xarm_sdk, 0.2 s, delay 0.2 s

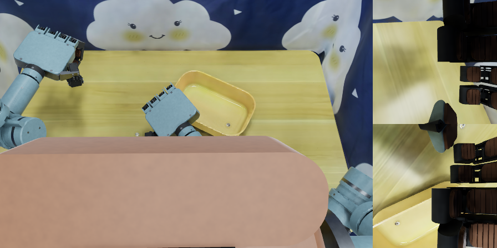R 381 31 91, 6 -22 -97, -98 -19 -2, 7, tips -70 -82 99, -69 -100 105, -45 -104 99, -14 -82 62, 5 -92 52. L 508 274 167, 2 15 -99, 100 9 4, 21, tips -72 82 101, -70 109 105, -48 122 106, -12 82 60, 8 91 52. Camera 8 -14 846, 44 -2 -90, -1 -100 1
right.set_servo_cartesian([381.0, 31.3, 90.5, -178.7, -12.9, -79.6])
right.set_gripper_position(43)
right.move_thumb(-69.8, -81.8, 98.6)
right.move_index(-69.3, -100.0, 104.6)
right.move_middle(-44.7, -104.2, 98.7)
right.move_ring(-14.1, -81.5, 61.8)
right.move_little(5.3, -91.7, 51.7)
left.set_servo_cartesian([507.7, 273.7, 167.0, 177.9, -8.7, 95.7])
left.set_gripper_position(120)
left.move_thumb(-72.1, 82.0, 100.6)
left.move_index(-70.0, 109.4, 105.4)
left.move_middle(-48.1, 122.3, 106.0)
left.move_ring(-12.1, 81.8, 59.6)
left.move_little(8.3, 91.3, 51.9)

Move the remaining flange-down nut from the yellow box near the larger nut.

right.set_servo_cartesian([365.2, 46.8, 81.0, -176.5, -13.1, -73.3])
right.set_gripper_position(40)
right.move_thumb(-70.1, -81.4, 99.1)
right.move_index(-69.5, -100.5, 104.9)
right.move_middle(-44.7, -104.3, 98.8)
right.move_ring(-14.1, -81.8, 62.5)
right.move_little(5.4, -91.8, 51.9)
left.set_servo_cartesian([507.8, 273.8, 167.0, 177.9, -8.7, 95.7])
left.set_gripper_position(124)
left.move_thumb(-72.3, 82.3, 100.3)
left.move_index(-69.8, 108.9, 105.1)
left.move_middle(-48.1, 122.2, 106.0)
left.move_ring(-12.1, 82.1, 60.2)
left.move_little(8.3, 91.3, 52.1)
